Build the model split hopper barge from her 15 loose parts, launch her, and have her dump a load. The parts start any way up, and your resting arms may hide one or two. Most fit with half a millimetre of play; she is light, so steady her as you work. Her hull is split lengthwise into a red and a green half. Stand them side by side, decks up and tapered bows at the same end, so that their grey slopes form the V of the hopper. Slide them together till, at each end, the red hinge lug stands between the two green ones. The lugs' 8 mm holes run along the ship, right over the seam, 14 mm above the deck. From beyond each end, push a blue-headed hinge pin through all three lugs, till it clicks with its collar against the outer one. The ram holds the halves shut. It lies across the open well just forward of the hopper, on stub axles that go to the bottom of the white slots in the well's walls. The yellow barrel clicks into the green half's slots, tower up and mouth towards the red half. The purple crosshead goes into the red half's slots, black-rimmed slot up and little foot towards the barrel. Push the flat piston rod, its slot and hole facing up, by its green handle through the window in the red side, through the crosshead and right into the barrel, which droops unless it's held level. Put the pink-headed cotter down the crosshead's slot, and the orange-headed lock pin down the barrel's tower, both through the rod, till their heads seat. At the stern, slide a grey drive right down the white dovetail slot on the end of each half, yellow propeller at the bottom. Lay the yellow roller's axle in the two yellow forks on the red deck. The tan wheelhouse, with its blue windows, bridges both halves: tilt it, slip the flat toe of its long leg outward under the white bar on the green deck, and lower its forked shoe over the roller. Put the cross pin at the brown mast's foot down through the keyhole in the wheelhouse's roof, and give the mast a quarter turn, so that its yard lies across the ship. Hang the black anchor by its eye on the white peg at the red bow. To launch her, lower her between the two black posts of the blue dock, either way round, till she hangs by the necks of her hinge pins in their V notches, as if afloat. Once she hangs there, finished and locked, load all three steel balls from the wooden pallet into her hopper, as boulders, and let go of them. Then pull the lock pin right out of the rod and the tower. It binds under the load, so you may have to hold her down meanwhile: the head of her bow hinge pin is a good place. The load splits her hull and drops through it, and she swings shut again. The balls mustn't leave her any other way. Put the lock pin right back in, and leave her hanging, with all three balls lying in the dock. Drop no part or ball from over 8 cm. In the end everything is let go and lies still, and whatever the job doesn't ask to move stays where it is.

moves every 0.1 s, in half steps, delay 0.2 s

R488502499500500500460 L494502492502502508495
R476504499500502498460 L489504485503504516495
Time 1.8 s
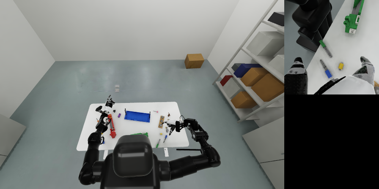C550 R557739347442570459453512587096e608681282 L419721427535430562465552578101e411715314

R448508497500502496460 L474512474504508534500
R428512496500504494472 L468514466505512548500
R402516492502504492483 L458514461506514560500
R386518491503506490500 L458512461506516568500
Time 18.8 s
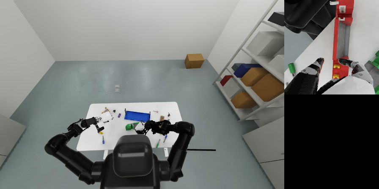C550 R495751337490592463427518565027e572661319 L423741370512598518579480557030e377665292

R496510496 L394478558496448492500e494510498
L407482550496458494500
L419490541496468496500
L446496529496482498500
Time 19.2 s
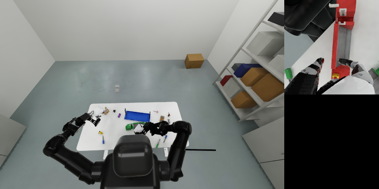C550 R493756336490592461426519565027e570664321 L402736383511597520550477584030e376666291

L467496518498490500500
L486500507
L496502502
L500504498
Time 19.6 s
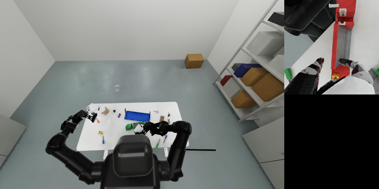C550 R493756336490592461426519565027e570664321 L392734389509598520538478590030e377667293

L500504498
L500504498
L500504498
hold
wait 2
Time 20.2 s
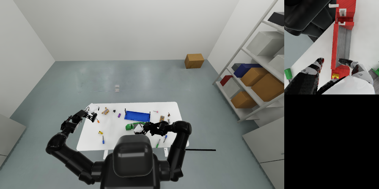C550 R493756336490592461426519565027e570664321 L392734389509598520538478590030e377667293

hold
R496510498
R492520496
R493532490
R495540488
R497534490
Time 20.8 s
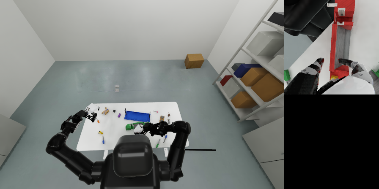C550 R492758335490592462426519565027e569666322 L392734389509598520538478590030e377667293

R496522492
R498510496
R500504498
R500500500502500500476
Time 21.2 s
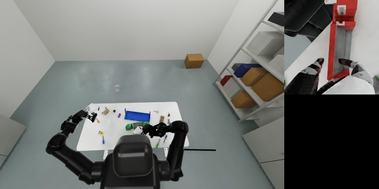C550 R492764334490592462426519565027e567669324 L392734389509598520538478590030e377667293

R500500500502500500476
R500500498500498500495
R500500498500498500495
R500500498500500500495
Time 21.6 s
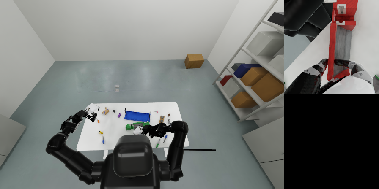C550 R491764334490592462426519565010e567670324 L392734389509598520538478590030e377667293

hold
hold
hold
hold
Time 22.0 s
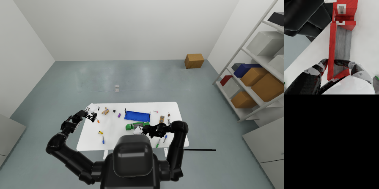C550 R491764334490592462426519565010e567670324 L392734389509598520538478590030e377667293

R500488500
R500474500
R507462516500516500495
R514458535502532500495
R523470547502554500495
R525482552502568502495
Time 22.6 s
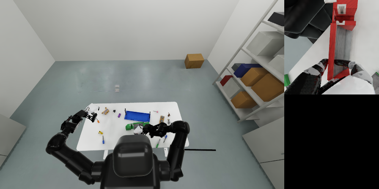C550 R492761334489592461429520568010e568667323 L392734389509598520538478590030e377667293

R525492546502564500495
R524498542500554500495
R514508529500532500495e478486503
R509516519500516502495e472482504
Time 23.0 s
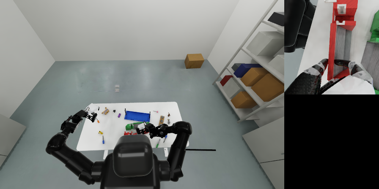C550 R498757345473592472469519593010e570666322 L392734389509598520538478590030e377667293

R497502514
R496496508
R498496504
R498496504
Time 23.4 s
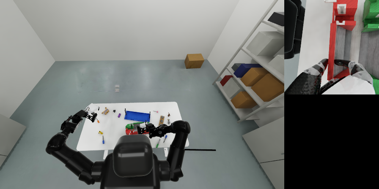C550 R500759348469592474479520596010e567664322 L392734389509598520538478590030e377667293

R498496504
R498498502
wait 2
R500506502
R500514504
R500522504e472494506
R500524502e465490508
R493514510
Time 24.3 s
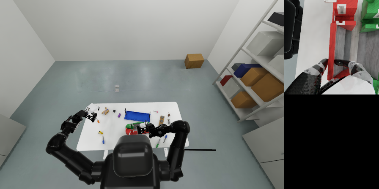C550 R500761349469592475480520596010e566664323 L392734389509598520538478590030e377667293

R493512514
R499510518502500498495
R499508518504500498495e474492502
R497504518506500500495e470488502
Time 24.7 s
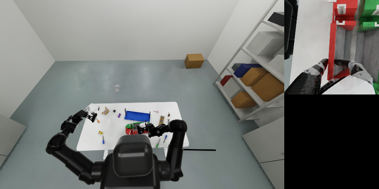C550 R499763351469592476480519596010e562664324 L392734389509598520538478590030e377667293

R495500520508498500495
R497500510
hold
hold
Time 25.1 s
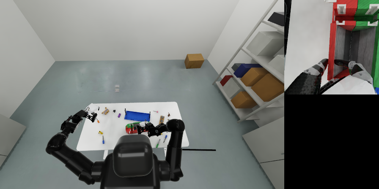C550 R499764355469593479479515597010e558663324 L392734389509598520538478590030e377667293

hold
R500502500500500500526
R500502500498500500526
R500500500498500500516
R500500500500500500505
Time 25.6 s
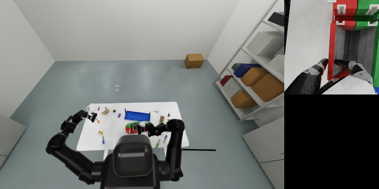C550 R499764355469593479479515597017e558663324 L392734389509598520538478590030e377667293

hold
hold
hold
R502490500
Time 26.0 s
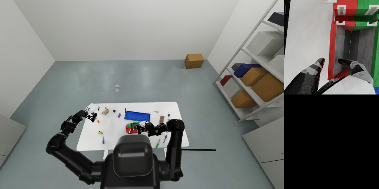C550 R499764355469593479479515597025e558663324 L392734389509598520538478590030e377667293

R504480502
R520462507500506498500
R537452510500510498500
R571464514500524494519e522452469
R601480514501538488519e516456469
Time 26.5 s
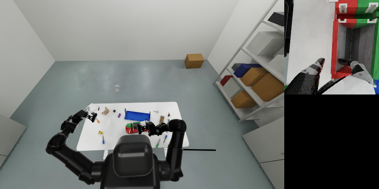C550 R501761355470593478481516597025e560660323 L392734389509598520538478590030e377667293

R609488513501548484510
R614494511501556482500
R616500509499562480500
R614500507497564480500e470480494
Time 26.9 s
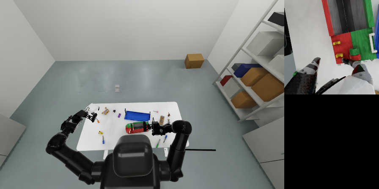C550 R522757357474595486512518598041e563652317 L392734389509598520538478590030e377667293

R614500509499564478500e446474497
R605494516501558478500
R607498515499552480500
R609500515501548482500e459504510
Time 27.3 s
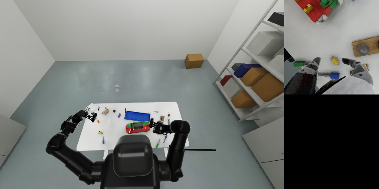C550 R547759358484598494559515580041e559650317 L392734389509598520538478590030e377667293

R591510512501536486500
R569518512501522490500
R542530503498512496500
R516532499e475522517
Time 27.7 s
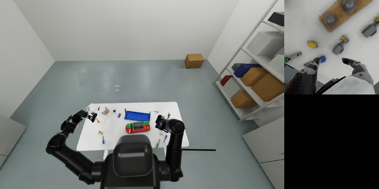C550 R568760361494600497581507558041e553651318 L392734389509598520538478590030e377667293

R502520498e471512510
R494506502
hold
hold
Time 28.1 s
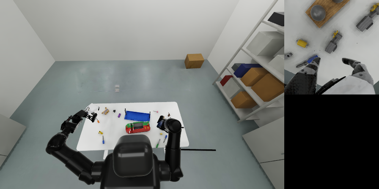C550 R572764360495600497584506554041e551654321 L392734389509598520538478590030e377667293

hold
R500510502
R498522502
R498542498
R498556496500502500500e466546524
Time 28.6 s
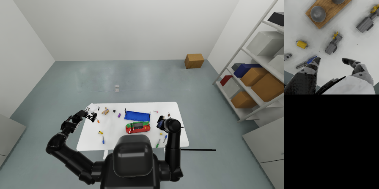C550 R572765361495600497584506555041e550655321 L392734389509598520538478590030e377667293

R498556494e463546522
R494548498
R498536498
R500526494
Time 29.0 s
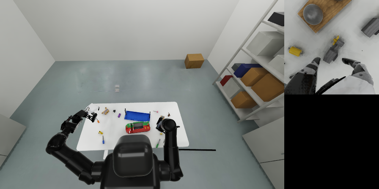C550 R571775361494600498584506554041e546663325 L392734389509598520538478590030e377667293

R500512498
R500504498e490504501
R500500500500500500460e490500499
R500500500500500498460
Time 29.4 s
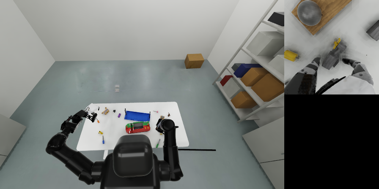C550 R571779360495600497584506554041e545667327 L392734389509598520538478590030e377667293

R500498502500500500482
R500498502500500500484
R500498500500500500484
R500500500500500500484
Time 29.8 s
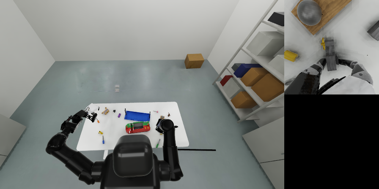C550 R571780360495600497584506554021e544667327 L392734389509598520538478590030e377667293

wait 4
R500490500 L512498495500502498495
R500478500 L525496487500502498495
R484460499500498504490 L547492477500506496500
R468448496500494508490 L566486468502510494500
R432444494499486518490 L589482457504516492500
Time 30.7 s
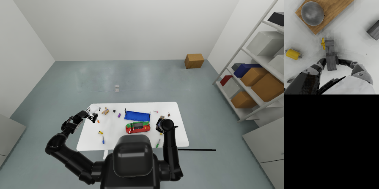C550 R570777360494600496584507554021e544664326 L396735387511598519539479590030e376666292

R405444488498480528490 L601480450505520490500
R393444487498474536490 L609478449505524486500
R391444487498470540490 L609478449505526484500
R391444485497468546490 L609480447505528486500
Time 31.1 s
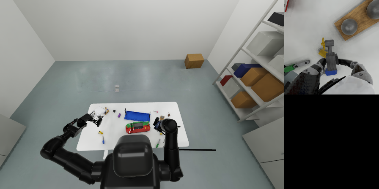C550 R555767357480598492575521563021e545652320 L414732378519596519548474584030e375665287

R391446485495466548490 L609482447505528486500
R391446485495466550490 L609482447503528484500
R389448485495466552490 L609484447503530484500
R391450485495468550490 L612486445503530486500
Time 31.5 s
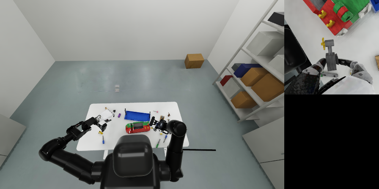C550 R535758353456588482551541576021e552644313 L434729368531594517559467574030e374664286

R393450487495470546490 L614488443503528486500
R393454483493472542490e531524512 L614486443503526486500
R395456484494474538490e521530519 L612488443503524488500
R415464487494482528490 L597490450500520492500
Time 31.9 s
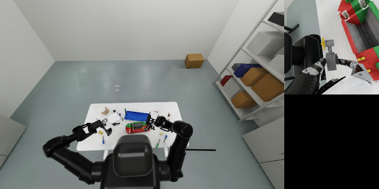C550 R508746349434564462508557582021e561644312 L459725356545588511569457558030e377665291

R425468487497486520490 L585492455500516494500e520512537
R449472489497492512490 L560492470500510496500e514512527
R470478494 L540500476500506498500
R488488499 L519500489
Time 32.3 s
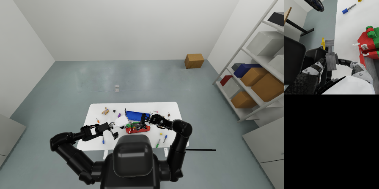C550 R490737346428550452487559580021e562647314 L477722347551585507573452549030e381666298

R494494500 L508500494
hold
hold
hold
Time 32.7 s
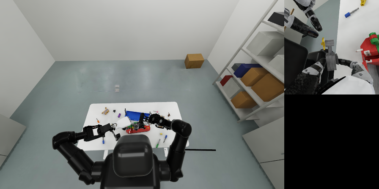C550 R488735346428549451486559580021e561646314 L480722345552585506574452548030e382666300

R509490491506494498490 L488500505498498500508
R519482483512490497490 L475502511498496502508
R536464472529482492490 L448506527498492504500
R548452461541474488490 L430510536496488506500
R551440451551464487490 L405512548495480510500
R555438449557458487490 L391514553493478512500
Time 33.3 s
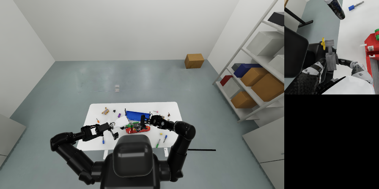C550 R493732340437560451480549585021e564642307 L474723348550586506573454550030e380666297

R539476456559452488490 L384512559493474514500
R520516463557450489490 L384510559495470516500
R495558478547446487490e496518536 L386508557495470516500
R474576494543444487490e461528578 L386510555495470516500
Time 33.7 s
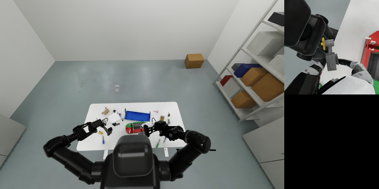C550 R503726331459584464455516588021e572635294 L453727358541591508568464564030e376666290

R472596502535442484490 L386510555497470516500
R470602500529438480490 L386510555499470516500
R466608506525434479490 L386510555501472514500
R462614506521430479490e425578586 L386512555501472514500
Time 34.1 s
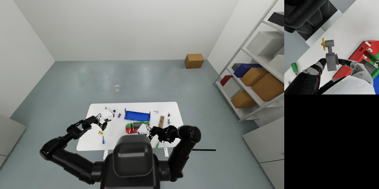C550 R499740332480596482422496563021e565641306 L431729369528595512557473578030e374665287

R459622508511432479490e437596578 L387516553501476514500
R459626510505438480490 L391518551501478512500
R468612506501456484490 L405516544501484510500
R474594496499470490490e474592536 L418514537500488508500
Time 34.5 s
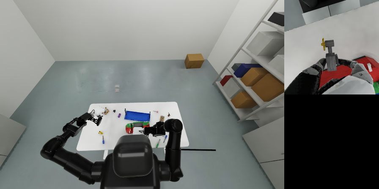C550 R491762336501600493402503519021e550654321 L408732381516597518544477587030e375666288

R488564495498486494490e509572525 L442510527500492504500
R500500500500500500490 L500500500500500500500
R500500500500500500490 L500500500500500500500
R497490510504496500490 L490498505
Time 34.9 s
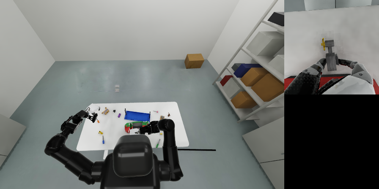C550 R487773337508600496400508501021e544666326 L394733388510598520538478590030e376667291

R496502502 L488498505
hold
Re484494497
Re484494497
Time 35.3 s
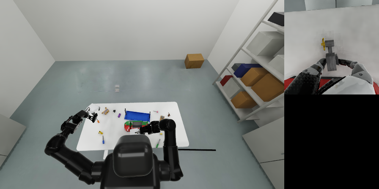C550 R487773337508600496400508502021e545666327 L394733388510598520538478590030e376667291

hold
hold
hold
hold
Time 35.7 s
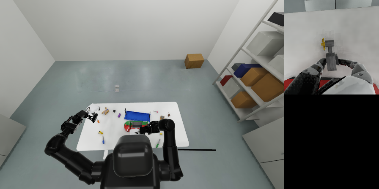C550 R487773337508600496400508501021e544666326 L394733388510598520538478590030e376667291

R500508494496500502490
R499514488490500501490
R501524488488500501490
R500528492492500502490e523540511
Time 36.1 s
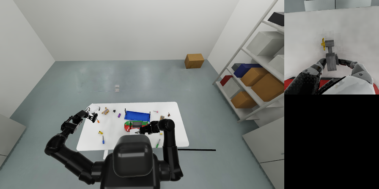C550 R487774337508600494400508501021e544667327 L394733388510598519538478590030e376667291

R500526494e525538510
R504524496
R504514498
R500504498
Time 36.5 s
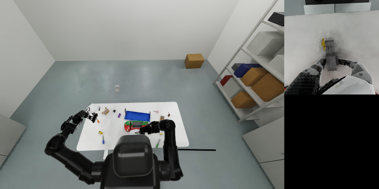C550 R487779335507599490400507500021e547673328 L394733388510598519538478590030e376667291

hold
hold
R500502498500500500530 L510500493498502500507
R500502498500500500530 L523502487496504502507
R500490496500500500520 L546502475494510506506
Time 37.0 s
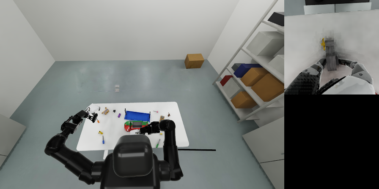C550 R487779336507599490400507501021e547674329 L394734387510598519538478590031e376667291

R500478494500500500505 L564502462492516508500
R512454503e539474492 L587502449487526509500
R521438509502504500500e555462485 L598502442485532511500
R562440532504518502500 L606502440485538515500
